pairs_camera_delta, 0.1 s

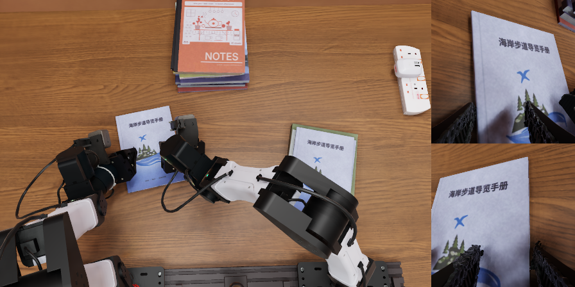R -113 3 922, -46 -34 82, 89 -15 44, 43. L -226 27 908, 26 -46 85, 89 -23 -40, 43. Camera 897, 0 -32 -95

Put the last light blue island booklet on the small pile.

R: position x=-10 y=-11 z=-60 rotation rx=+0.9 ry=-6.0 rz=-0.8 grip=-1 | L: position x=+34 y=-33 z=-58 rotation rx=+6.6 ry=+3.9 rz=+5.1 grip=+1
